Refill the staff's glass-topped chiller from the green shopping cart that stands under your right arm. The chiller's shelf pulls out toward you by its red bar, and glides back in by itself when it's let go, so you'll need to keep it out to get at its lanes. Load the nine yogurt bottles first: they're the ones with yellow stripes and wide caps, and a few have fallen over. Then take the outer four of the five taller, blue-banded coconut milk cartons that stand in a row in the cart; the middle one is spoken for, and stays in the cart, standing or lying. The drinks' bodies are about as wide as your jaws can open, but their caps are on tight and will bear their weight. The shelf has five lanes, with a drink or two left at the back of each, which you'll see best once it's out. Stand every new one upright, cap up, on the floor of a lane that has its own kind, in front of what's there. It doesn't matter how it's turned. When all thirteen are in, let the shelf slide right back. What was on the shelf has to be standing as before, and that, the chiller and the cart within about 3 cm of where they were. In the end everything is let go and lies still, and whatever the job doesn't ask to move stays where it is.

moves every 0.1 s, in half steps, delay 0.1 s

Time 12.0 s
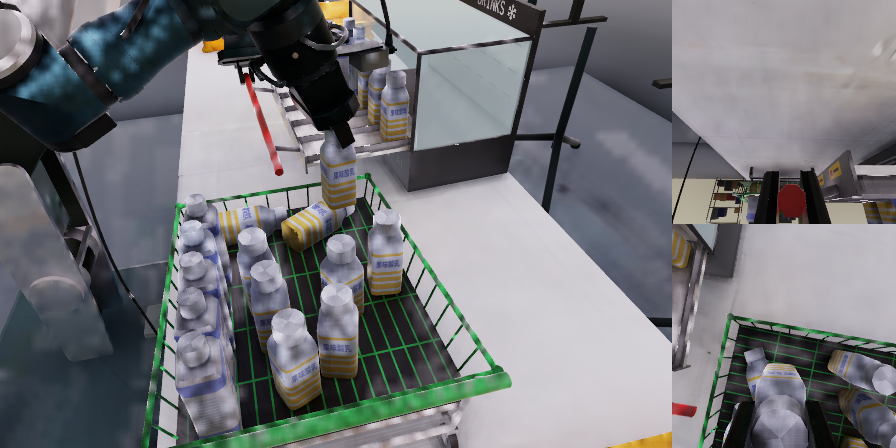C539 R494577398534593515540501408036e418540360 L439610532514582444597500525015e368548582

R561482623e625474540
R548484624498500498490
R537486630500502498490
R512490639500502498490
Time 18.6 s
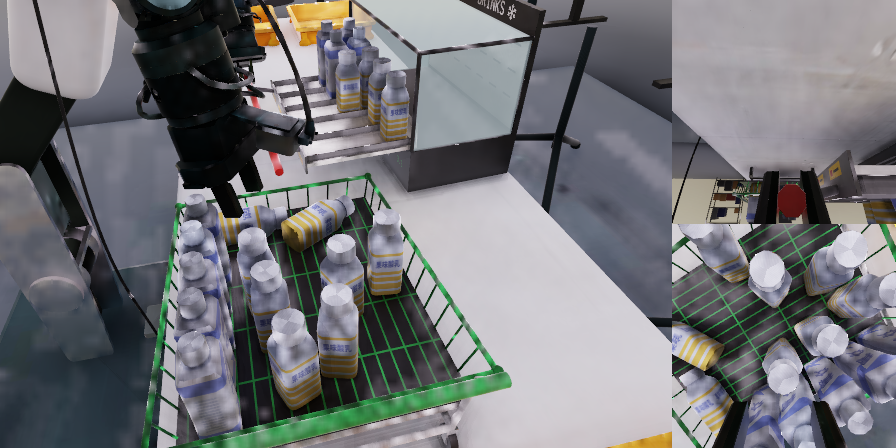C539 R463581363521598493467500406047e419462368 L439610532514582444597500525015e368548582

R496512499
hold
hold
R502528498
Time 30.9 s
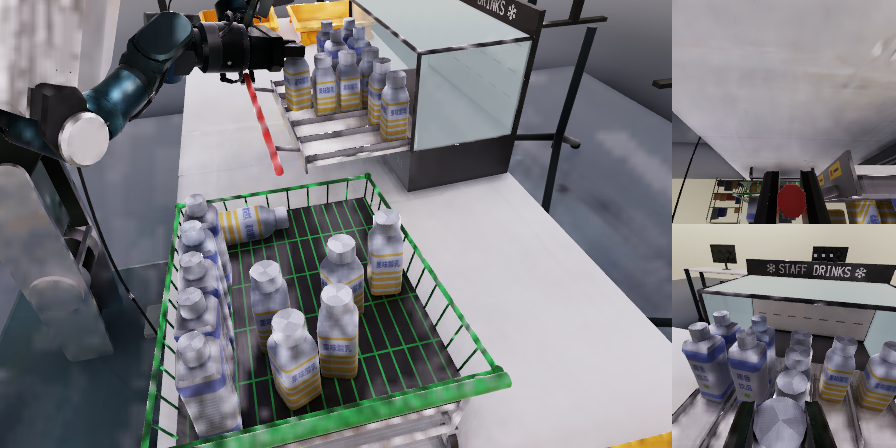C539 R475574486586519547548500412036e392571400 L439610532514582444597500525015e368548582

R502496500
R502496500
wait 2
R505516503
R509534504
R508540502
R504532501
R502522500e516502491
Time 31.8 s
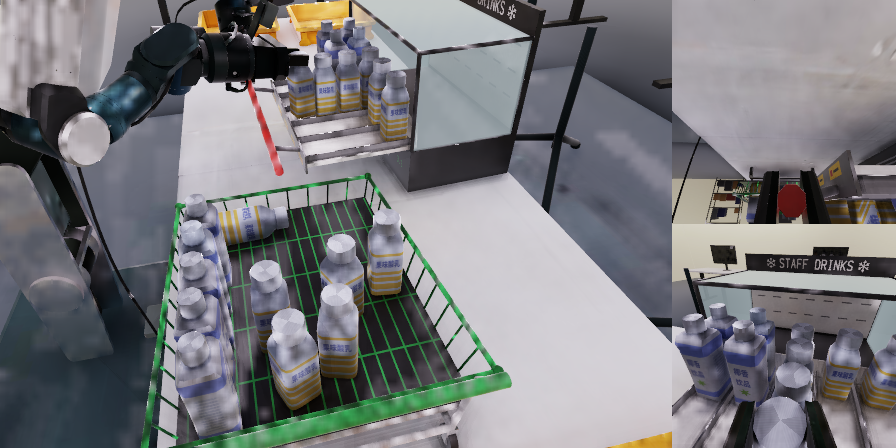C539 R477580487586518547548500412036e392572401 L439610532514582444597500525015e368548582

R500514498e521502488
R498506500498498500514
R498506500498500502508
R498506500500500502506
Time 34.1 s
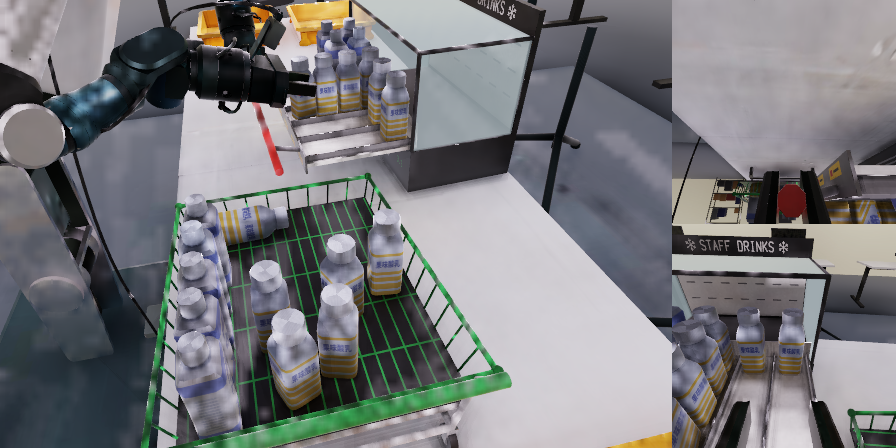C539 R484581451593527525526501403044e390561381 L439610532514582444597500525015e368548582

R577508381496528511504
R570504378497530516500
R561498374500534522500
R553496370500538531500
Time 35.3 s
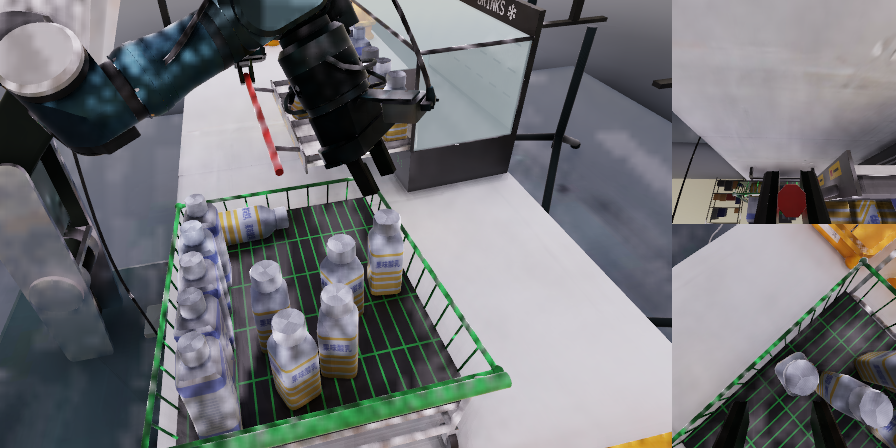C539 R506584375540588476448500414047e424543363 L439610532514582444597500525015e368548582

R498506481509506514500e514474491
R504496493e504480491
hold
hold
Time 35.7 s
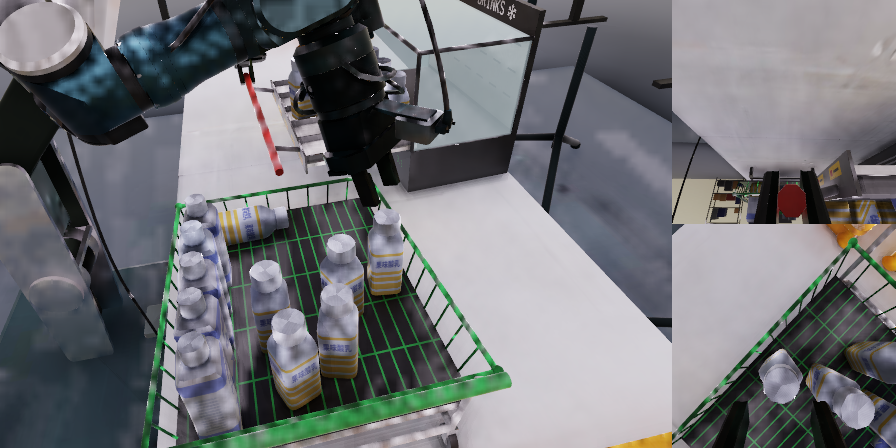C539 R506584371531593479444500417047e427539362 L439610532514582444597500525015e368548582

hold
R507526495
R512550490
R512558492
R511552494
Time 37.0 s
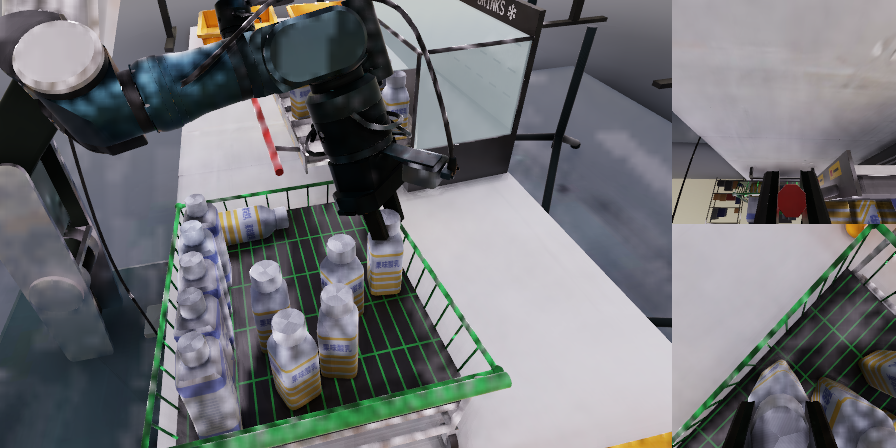C539 R508597369531593479444500417037e427543364 L439610532514582444597500525015e368548582

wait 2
R502470500
R502442500
R507420518500488498490
R505416538500476498490
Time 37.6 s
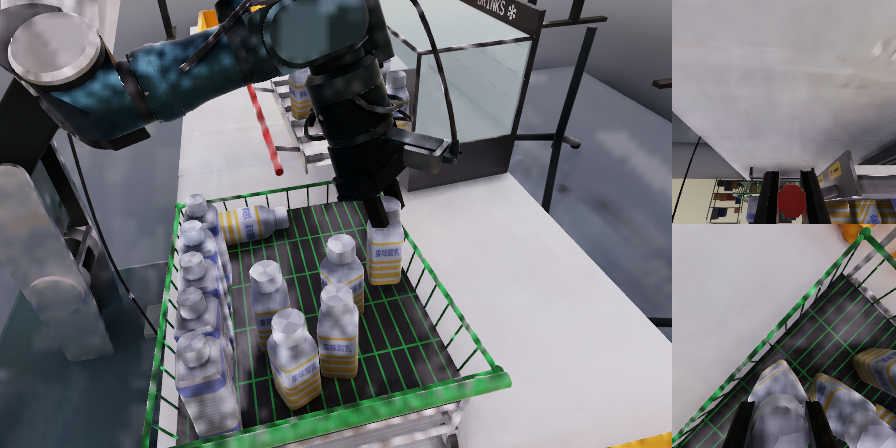C539 R508590369531593480445500416037e428541363 L439610532514582444597500525015e368548582

R504432570500456498490
R503452595498442498490e513464486
R501474604500436498490e516468491
R501484604498434500490
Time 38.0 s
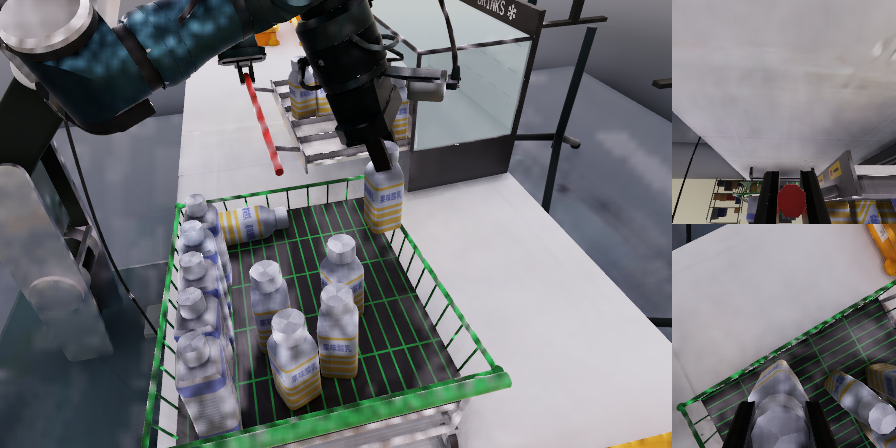C539 R509578385536593492477501403037e431535361 L439610532514582444597500525015e368548582

R501488604498436500490
R503486607500436500490
R501488606500436500490
R500486608500436498490
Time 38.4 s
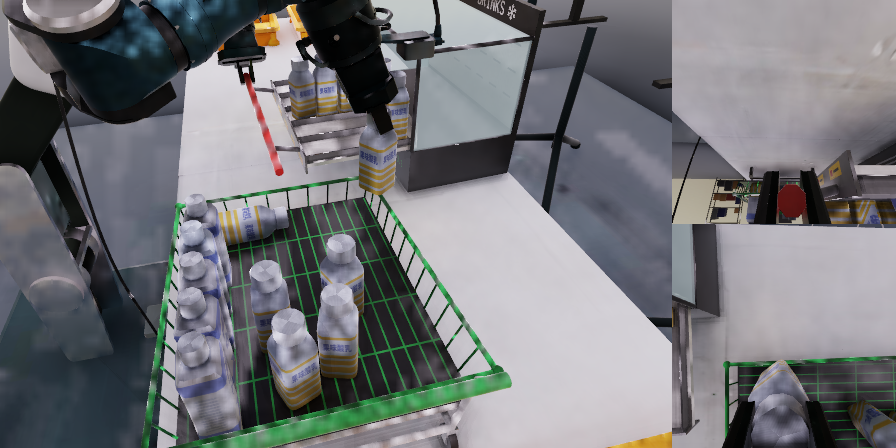C539 R509576404536593507518500402037e436532362 L439610532514582444597500525015e368548582

R495488613500436498490
R494490619502436500490
R487492624502438500490
R480494627500442500490
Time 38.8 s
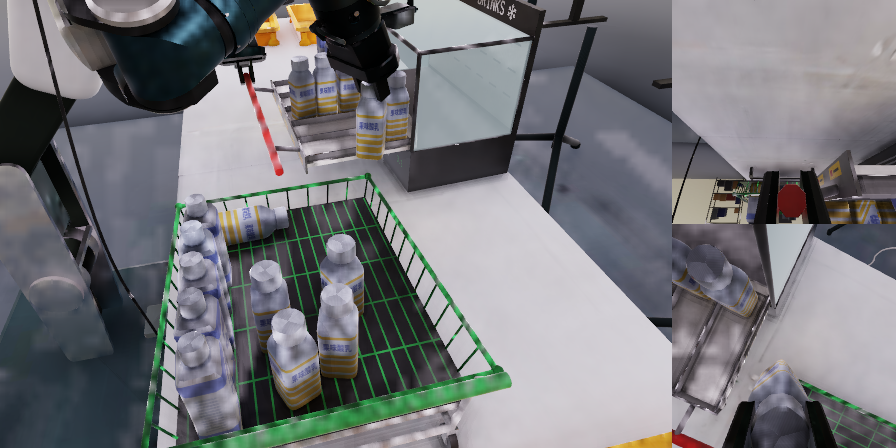C539 R508574430528593525566500425036e448533370 L439610532514582444597500525015e368548582

R474498629500446500490
R471500631500448500490
R481504625500462500490
R494508621500474500490
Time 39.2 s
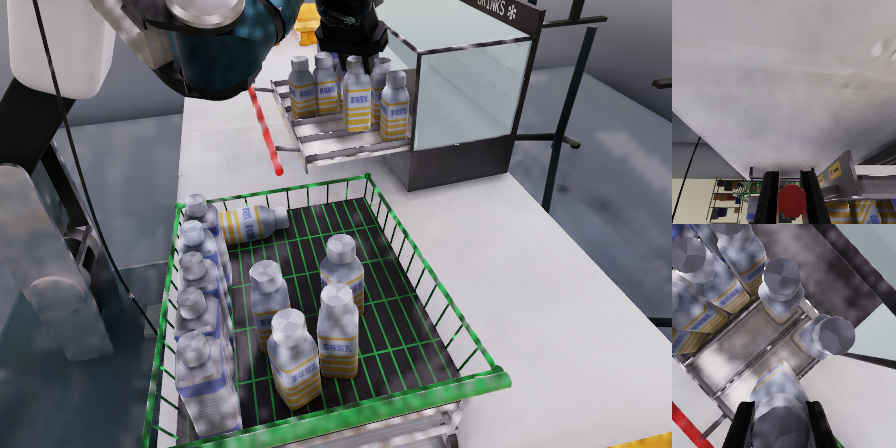C539 R503574457517593533589500454036e459537384 L439610532514582444597500525015e368548582

R505508595500484500490
R510508571500494500490e529492557
R509504535e515490526
R502500511
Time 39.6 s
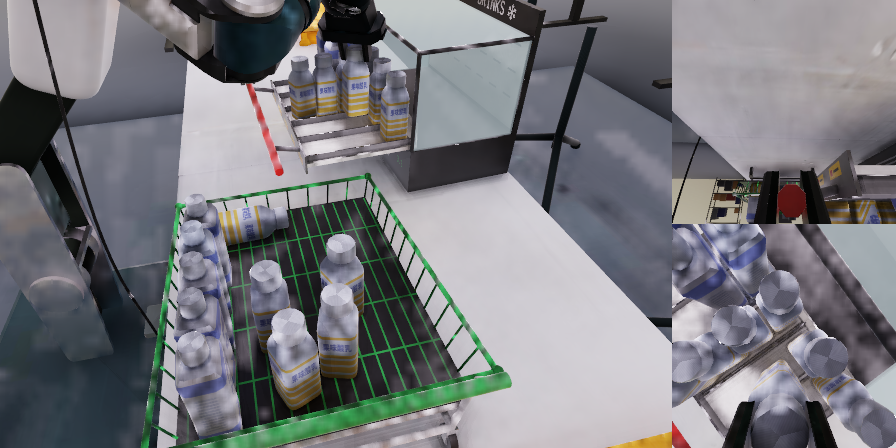C539 R504575474514593535593500463036e466538398 L439610532514582444597500525015e368548582

hold
hold
R502520500
R504540501
R500544500
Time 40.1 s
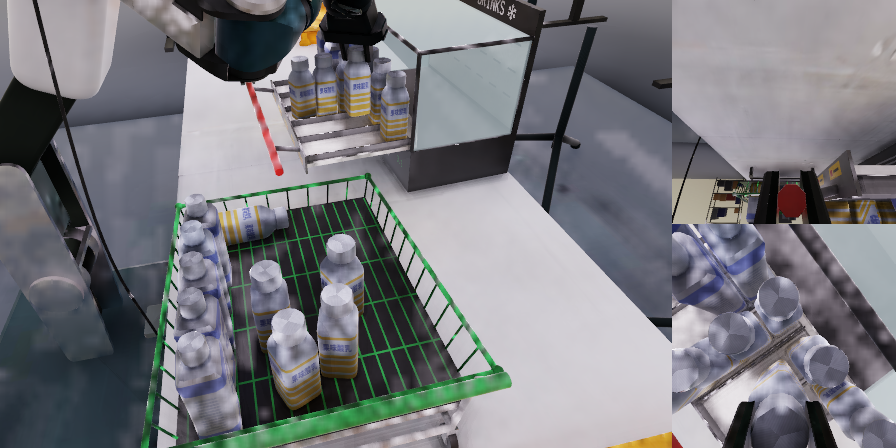C539 R505578475514593535593500463036e466538399 L439610532514582444597500525015e368548582

R500534500
R500522502
R500514500
R500506500500500500514
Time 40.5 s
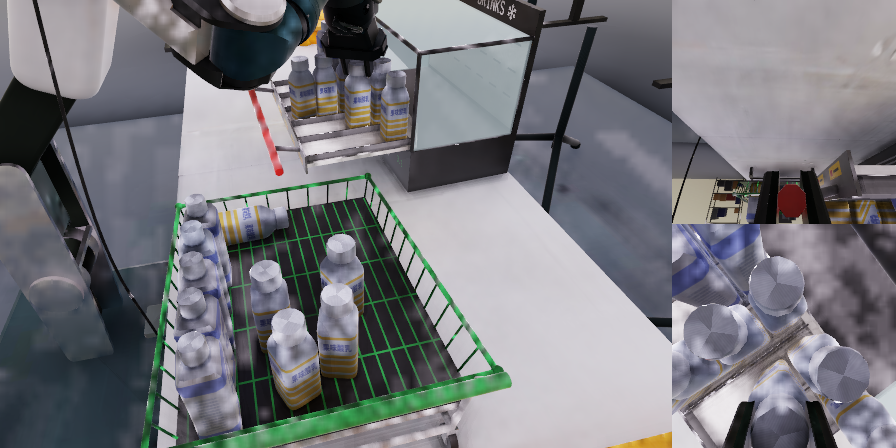C539 R505583475514593535593500462036e465540399 L439610532514582444597500525015e368548582

R500502500500500500507
R498500502500500500506
hold
hold
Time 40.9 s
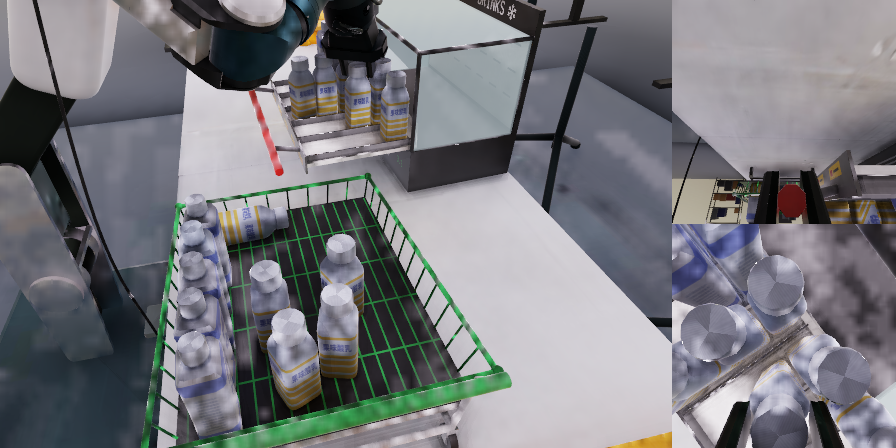C539 R505584475514593535593500462044e464541399 L439610532514582444597500525015e368548582

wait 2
R496478491
R494454480
R497448444498504500500
R491460412498508500500
R489484385496512501500
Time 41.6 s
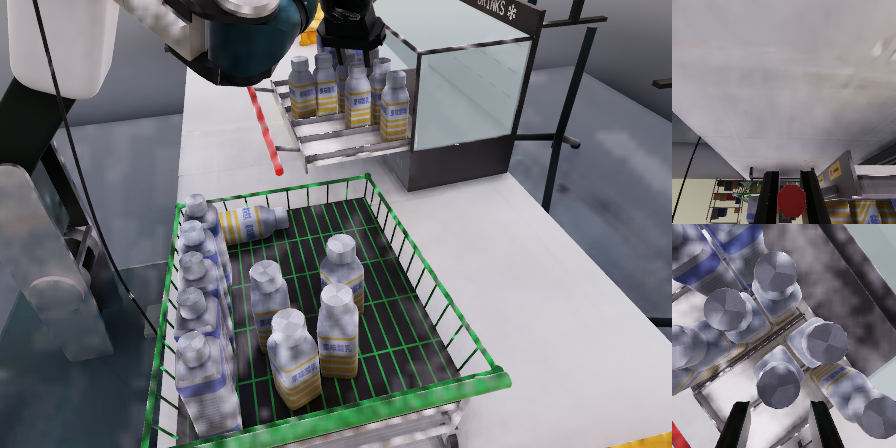C539 R503576467514593534592500461044e463537392 L439610532514582444597500525015e368548582

R487498373496512501500
R488504369496512501500
R488504369496512501500
R486504369496512501504
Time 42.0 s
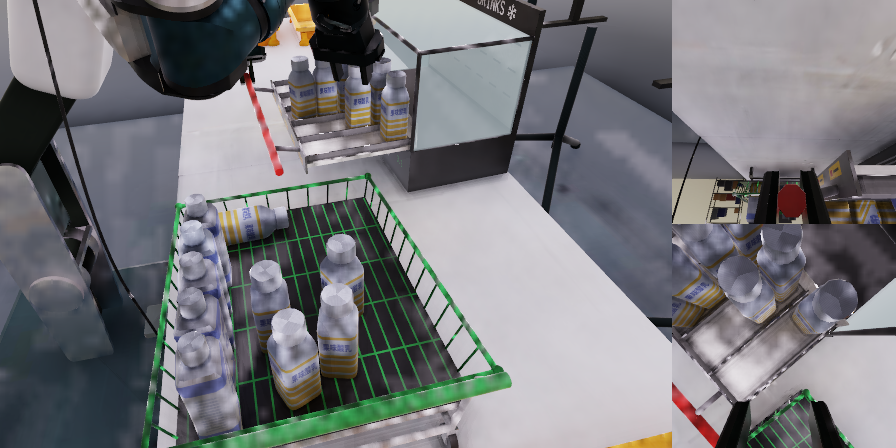C539 R501575446516594531589500455044e454532376 L439610532514582444597500525015e368548582

R486504369495514503500
R486504369495516503500
R486504369495516503500
R486506367495516505500
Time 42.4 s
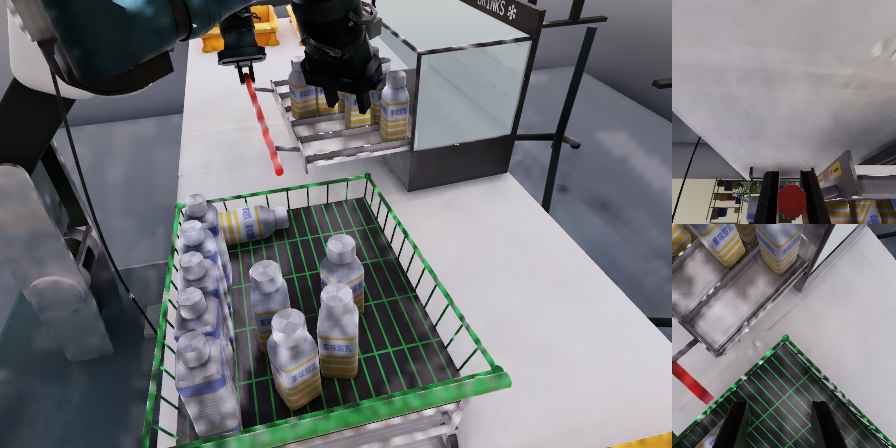C539 R497576416517595526584500446047e437523360 L439610532514582444597500525015e368548582

R486506369495518505500
R486504369495518503500
R484504370495518503500
R486504371495518503500
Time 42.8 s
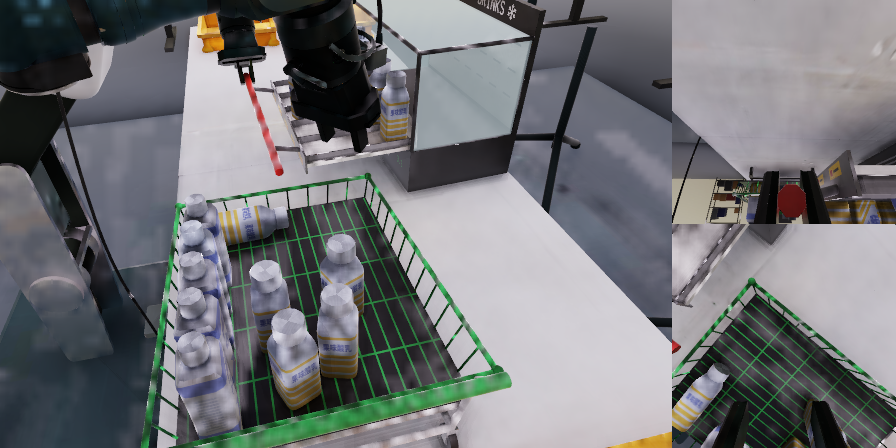C539 R494577390517596521578500438047e424520354 L439610532514582444597500525015e368548582

R486504371495518505500
R488510379497518505500
R488514387497518504500
R494528427497514504500
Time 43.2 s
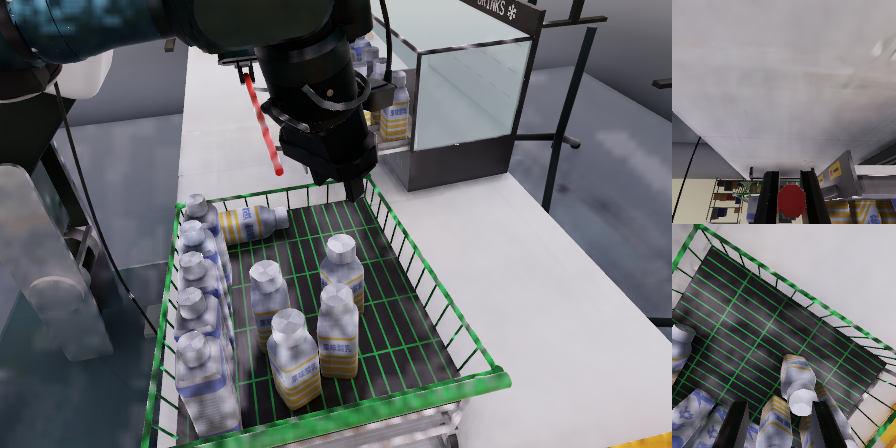C539 R492578367516597516571500430047e417520353 L439610532514582444597500525015e368548582

R500540461498510502500
R502528488
R499508496
hold
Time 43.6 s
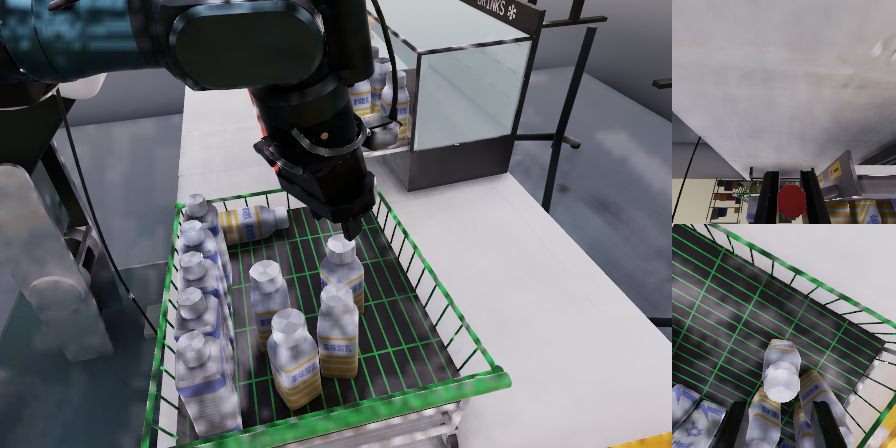C539 R491584357516598514566500425047e417523353 L439610532514582444597500525015e368548582

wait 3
R504526503
R507552506
R505560507
R507554506
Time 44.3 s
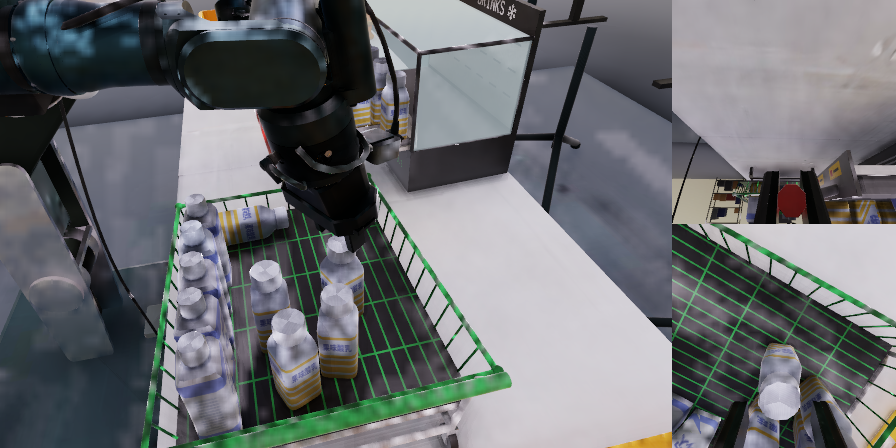C539 R492591357516598514566500425047e418525354 L439610532514582444597500525015e368548582

R503536505
R501522504
R502508500500500500460
R500502500500500500460
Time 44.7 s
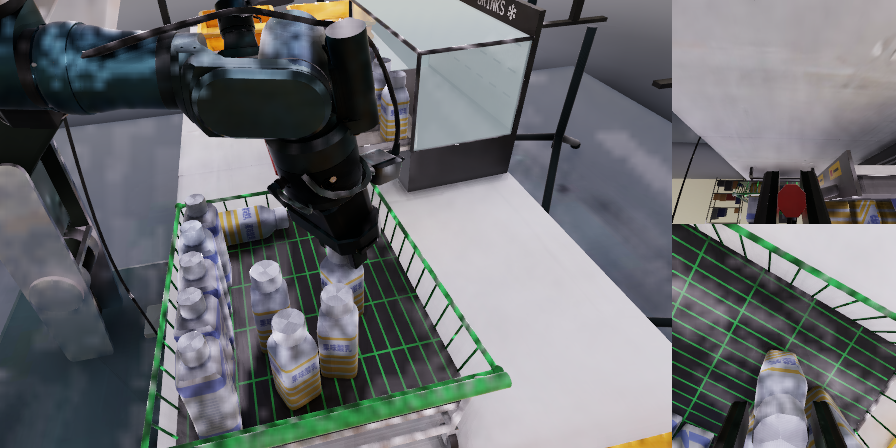C539 R493597358516598514566500425041e419528355 L439610532514582444597500525015e368548582

R500498500500500500465
R500500500500500500465
R500500500500500500465
hold
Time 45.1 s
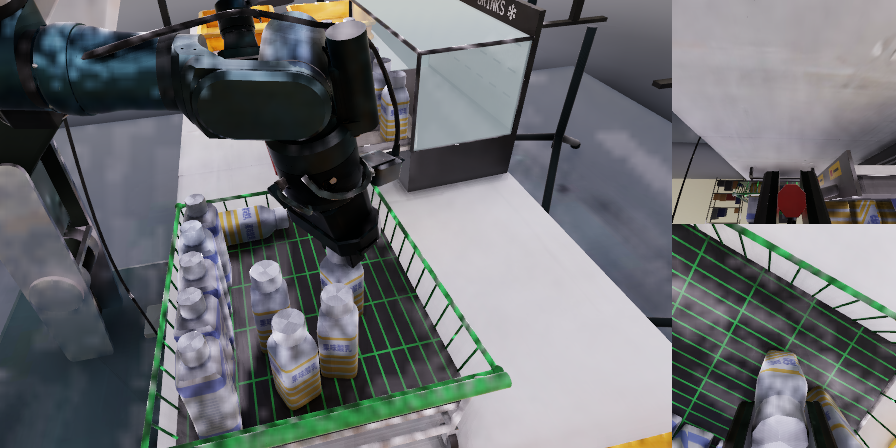C539 R493597358516598514566500425037e419528355 L439610532514582444597500525015e368548582

R500472500
R502444500
R509422518500504500490
R507416534500506500490
R513434574498508498490
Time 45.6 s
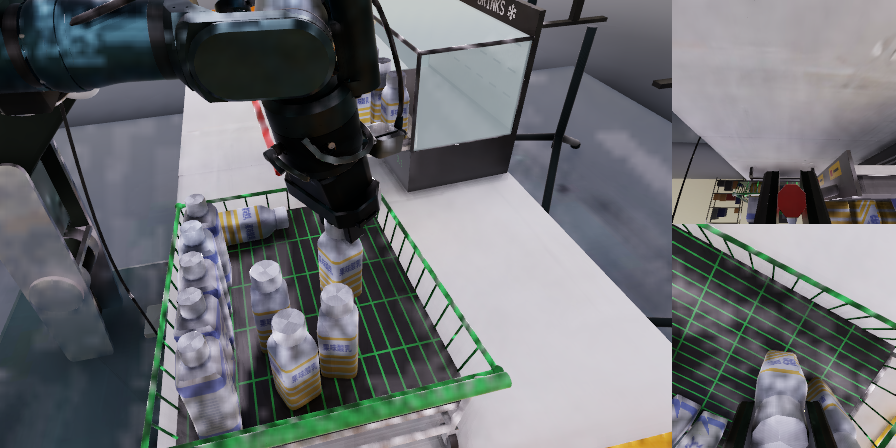C539 R493586360515598514564501423036e419524354 L439610532514582444597500525015e368548582

R517454606498514498490
R518474624500514498490
R518484624500514500490
R519488628500514500490
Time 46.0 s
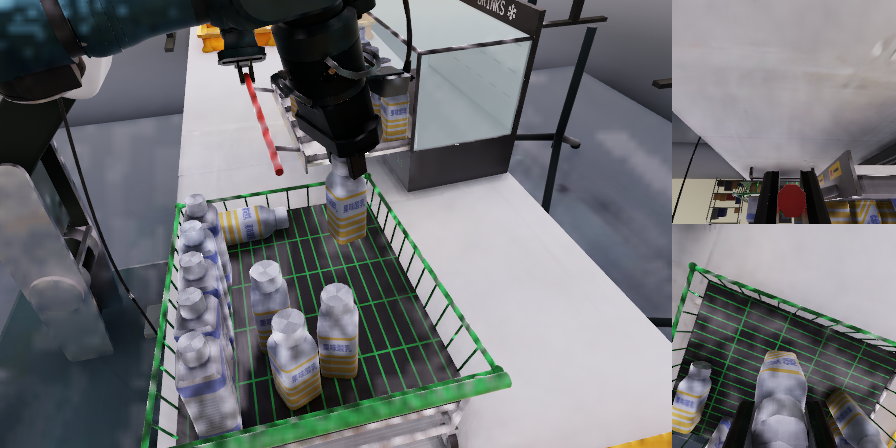C539 R496578381517598512554501416036e424521355 L439610532514582444597500525015e368548582

R519484628498516498490
R519484628498514498490
R519484628498514498490
R514486631500512498490
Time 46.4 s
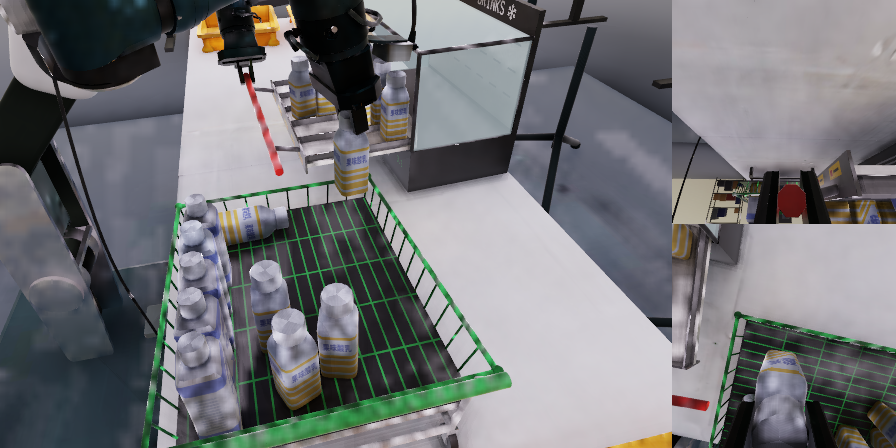C539 R499576407518598509541500409036e439522361 L439610532514582444597500525015e368548582

R509488635500510498490
R499494635500506498490
R489496634500504498490e577510583
R477500632e569500583
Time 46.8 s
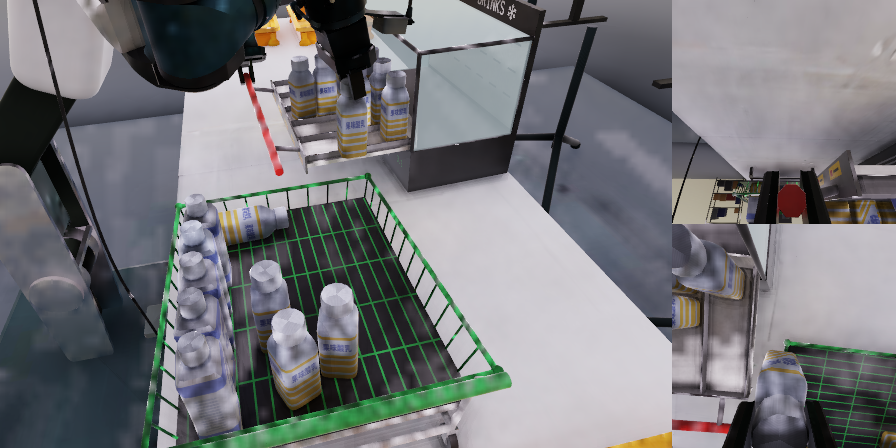C539 R499575433519598507533500406036e456529376 L439610532514582444597500525015e368548582

R474500627
R471504623
R472504619
R477504593e534486574
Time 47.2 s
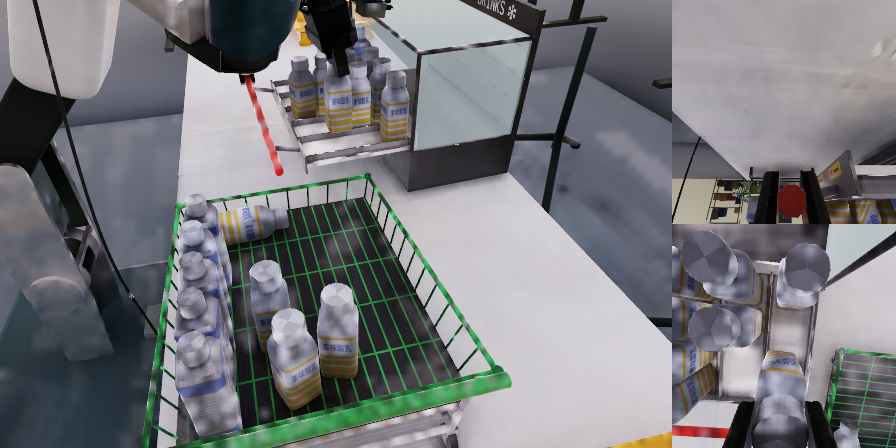C539 R494575459520598506532500405036e467531394 L439610532514582444597500525015e368548582

R484502570e528472553
R496500532
R498498512
hold
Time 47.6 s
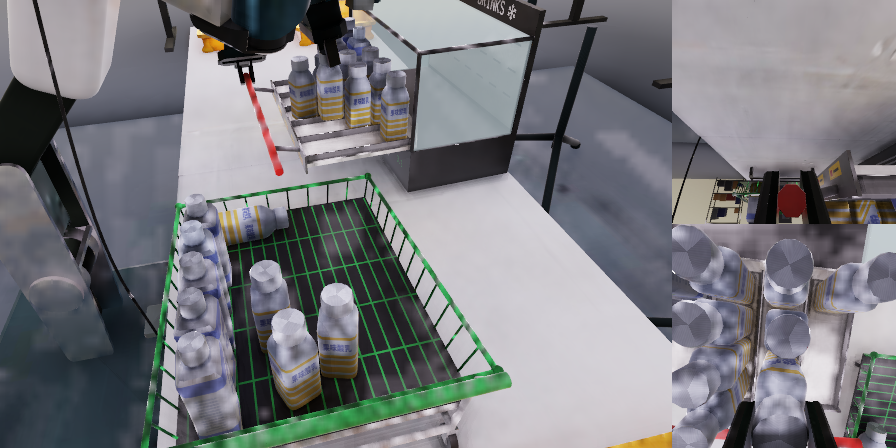C539 R491576470520598507533500406036e471530404 L439610532514582444597500525015e368548582

hold
R504518501
R508536502
R504542501
R500534500e505484495
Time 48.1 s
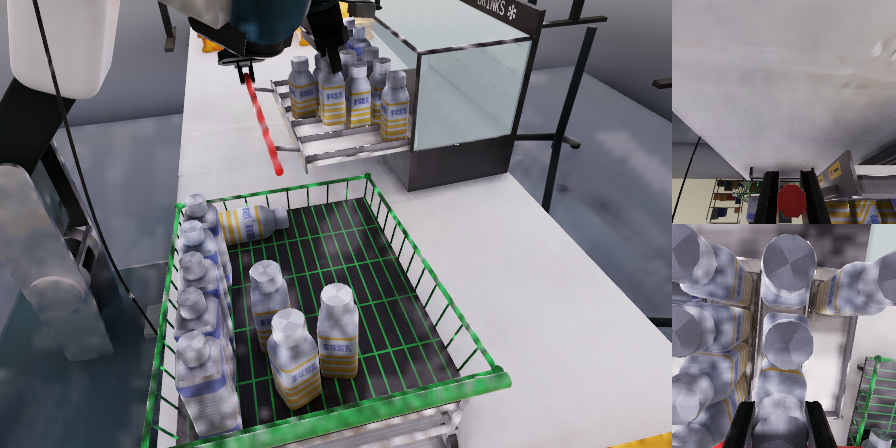C539 R492580471520598507533500406036e471531404 L439610532514582444597500525015e368548582

R500522502e507474493
R505510497
R502502498500500500514
R500502498500500500507
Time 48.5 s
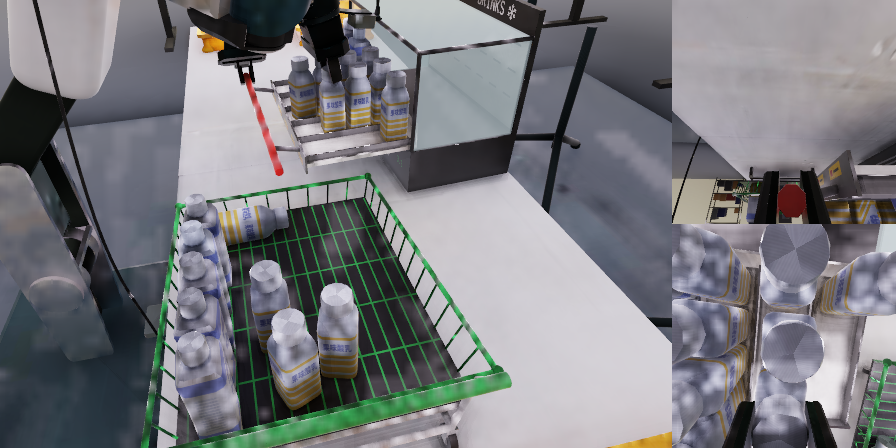C539 R492584471520598507533500406037e472528403 L439610532514582444597500525015e368548582

R500502498500500500506e504484499
Re504484499
hold
hold
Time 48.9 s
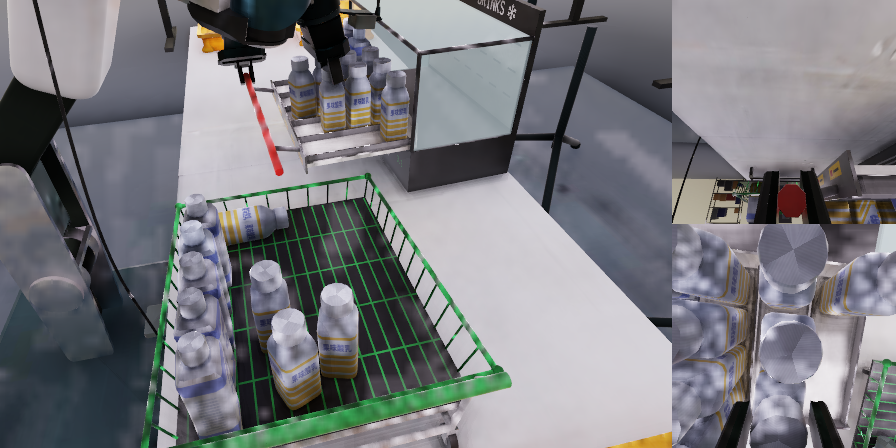C539 R492584471520598507533500406044e472527403 L439610532514582444597500525015e368548582

hold
hold
R496470499500502500500
R493440496
R495434483500522498500
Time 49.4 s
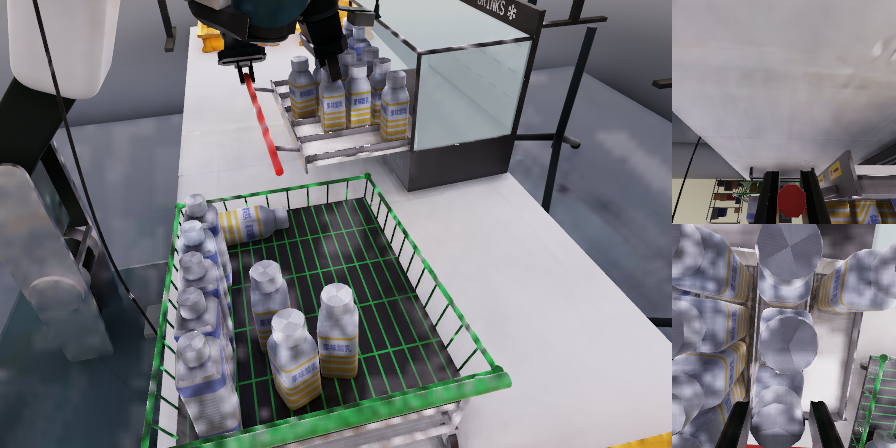C539 R491581470519598506532500405044e472525402 L439610532514582444597500525015e368548582

R493446466500540498500
R493472454500554500500e503456476
R496490448500562500500e499456473
R497508442496564499500
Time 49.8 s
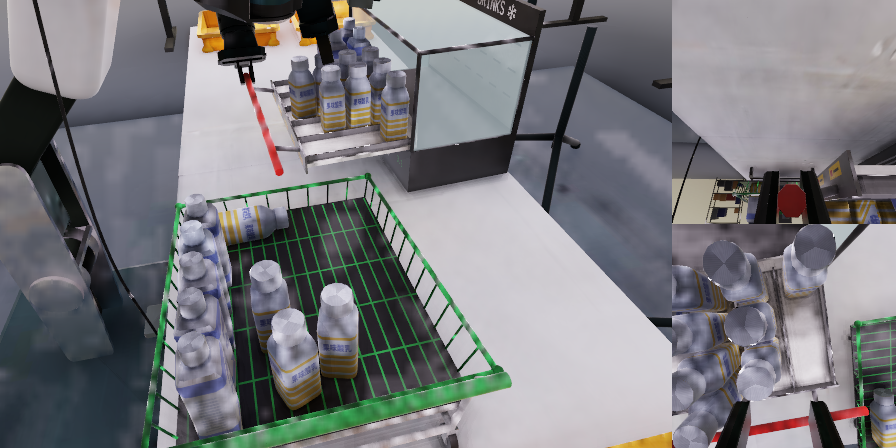C539 R490572463520598500500500400044e473519399 L439610532514582444597500525015e368548582

R496516442496566499500
R494522442498566500500
R494522442498566500500e491482472
R495520444498566500500e491474472
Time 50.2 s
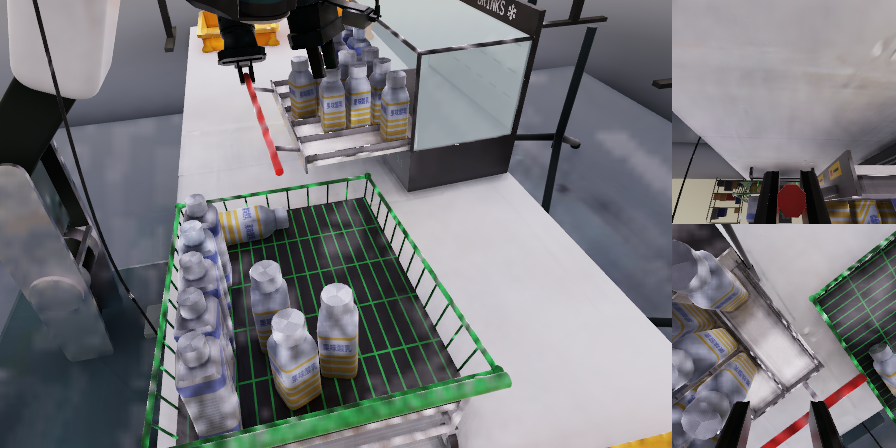C539 R488575451518598489452499412044e471517394 L439610532514582444597500525015e368548582

R497520442498566500500
R495522444498566502500
R493522443498566502500
R493520443498568502500e488484471
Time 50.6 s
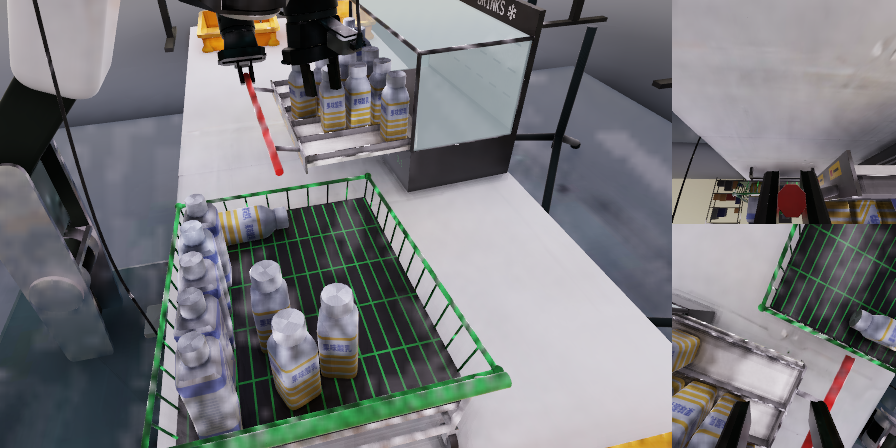C539 R487580440511598481416498446044e469515389 L439610532514582444597500525015e368548582

R491520443498568502500e486478471
R491520443496566501504
R489520445495566503500
R485522446497568505500
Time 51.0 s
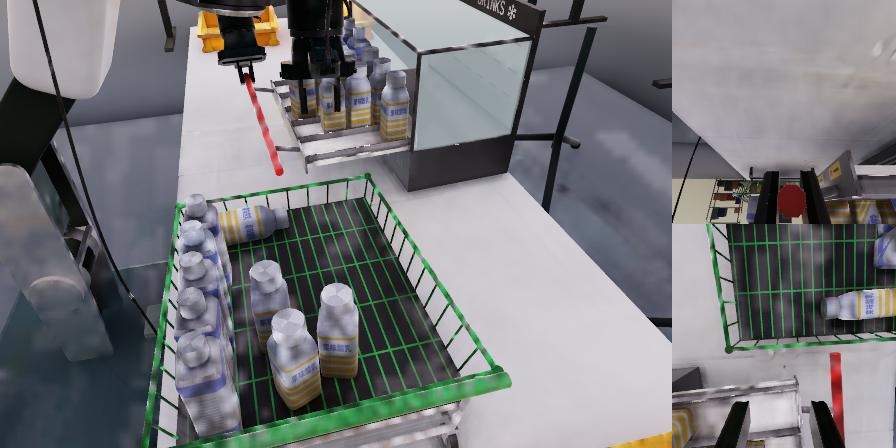C539 R486583431501597477401497486044e467513384 L439610532514582444597500525015e368548582

R484520448497568505500
R482518447496568507500
R480516449496568509500
R473516452498566512500
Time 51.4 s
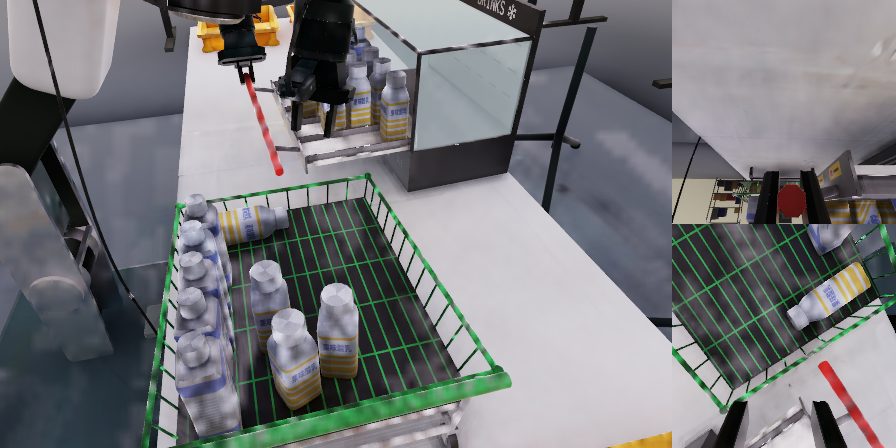C539 R481587419482596479409493541047e462513377 L439610532514582444597500525015e368548582

R471518453498566512500e474484468
R468526455499566514500
R466532454501566515500
R467554463502562513500
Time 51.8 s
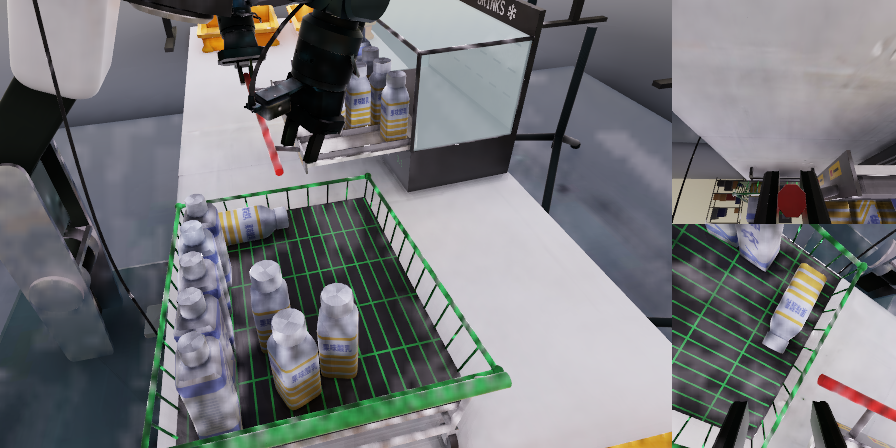C539 R475592410466594491440485578047e457511371 L439610532514582444597500525015e368548582

R470574469502558511500
R475576481500542508500
R484570491499528504500
R492540500502512502500
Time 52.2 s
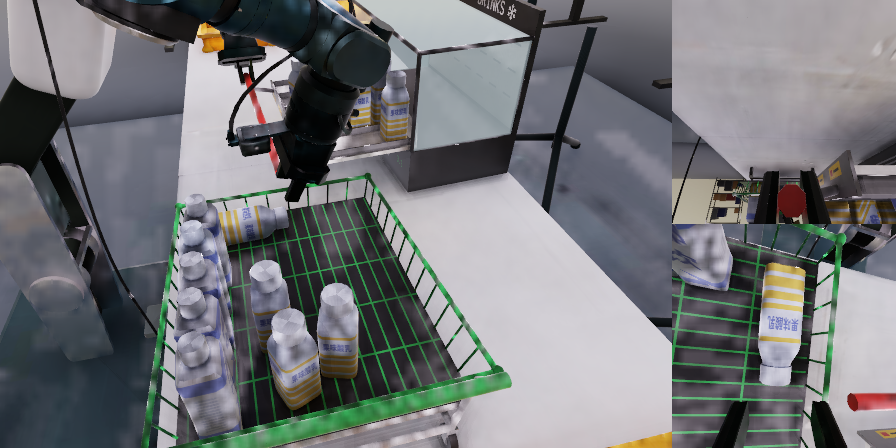C539 R471605405460591506472482594047e452514367 L439610532514582444597500525015e368548582

R495512497
hold
hold
hold
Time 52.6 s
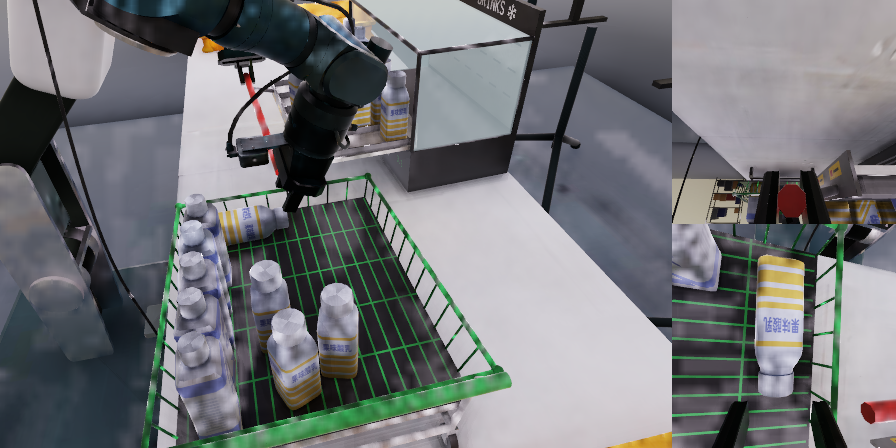C539 R470609405459591507475481595047e452517368 L439610532514582444597500525015e368548582

R492526500
R485552501
R479560502
R481554502
R487536502
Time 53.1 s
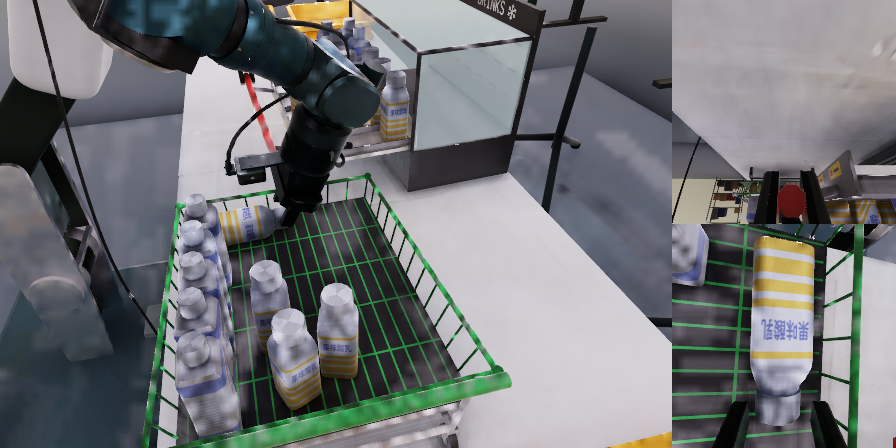C539 R467618406459591508475481595047e452521369 L439610532514582444597500525015e368548582

R492522498
R498508500500502500460
R498502500500502500460
R498500500500500500464
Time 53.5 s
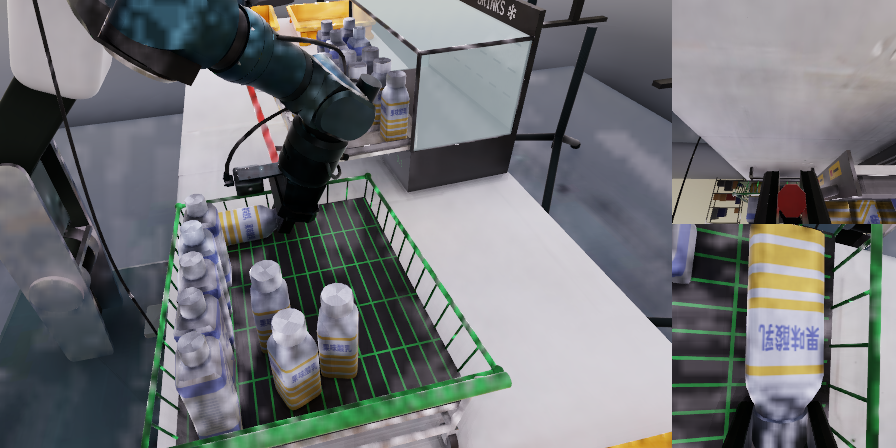C539 R466622406459591508476481595037e452524370 L439610532514582444597500525015e368548582

R498500500500500500465
R498500500500500500465
hold
R514474503501502486490
R529446506502504472490
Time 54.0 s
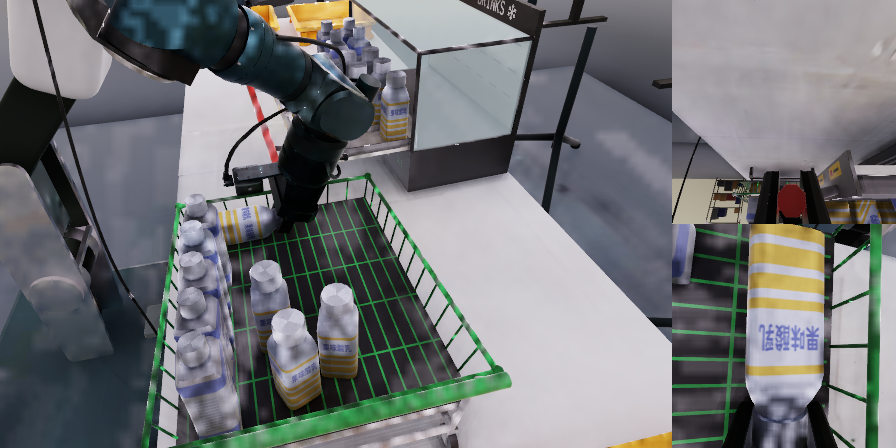C539 R466621406461592508476481595037e452522369 L439610532514582444597500525015e368548582

R545412519507486465490
R552392533510468463490
R556388546511452467490
R551392549509442475490
